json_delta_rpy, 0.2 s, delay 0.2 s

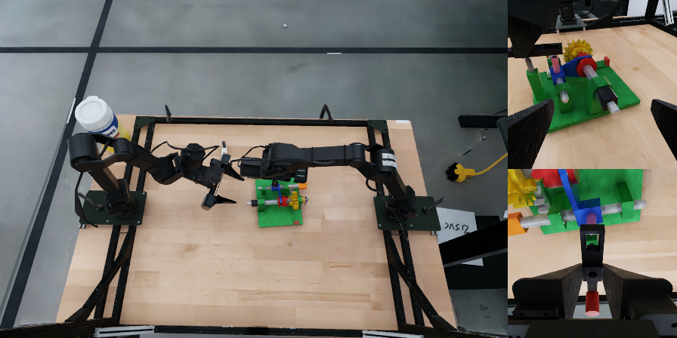R 105 -51 109, 38 -4 -92, 9 100 0, 20. L 41 78 103, -26 -90 -34, -96 28 0, 78. Camera -290 17 1021, 41 1 -91, 1 -100 0

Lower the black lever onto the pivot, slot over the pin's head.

{"right": {"position": {"x": 0.1, "y": -0.2, "z": -7.4}, "grip": 0.20}, "left": {"grip": 0.99}}
